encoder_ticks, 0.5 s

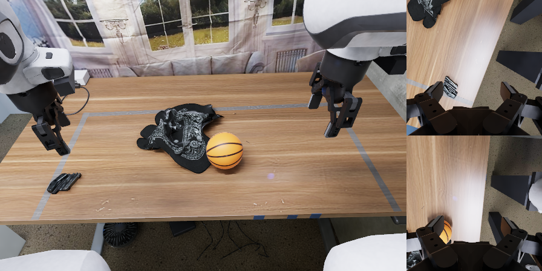R joints 0 -40 -1 -154 1 112 44, 322 -247 309, -3 3 -100, -100 0 3, 85. L joints 7 -35 4 -157 0 123 40, 346 311 277, 4 -4 -100, -96 -28 -3, 85. Camera -65 15 678, 70 -2 -72, -6 -100 -3
2051,1588,2039,292,2060,3323,2549,85,2126,1648,2099,266,2044,3451,2498,85

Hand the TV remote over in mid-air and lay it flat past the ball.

2051,1588,2039,292,2060,3323,2549,85,2178,1749,2154,241,2000,3596,2444,85
